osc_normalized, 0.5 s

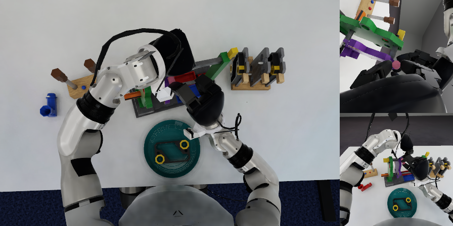R 319 -6 215, 69 71 -13, -5 23 97, 14, tips -11 72 123, -11 94 121, -48 41 56. L 365 10 217, 28 19 -94, 23 -97 -12, 28, tips 9 58 124, 10 95 131, 47 35 55. Camera 155 15 692, 20 -1 -98, -3 -100 1

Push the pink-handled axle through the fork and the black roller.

[0.052, 0.009, -0.001, 0.000, 0.000, 0.000, 1.00, 0.000, 0.000, 0.000, 0.000, 0.000, 0.000, 0.000, 0.000, 0.000, 0.000, 0.000, 0.000, 0.000, 0.000, 0.000, 0.93, 0.000, 0.000, 0.000, 0.000, 0.000, 0.000, 0.000, 0.000, 0.000]
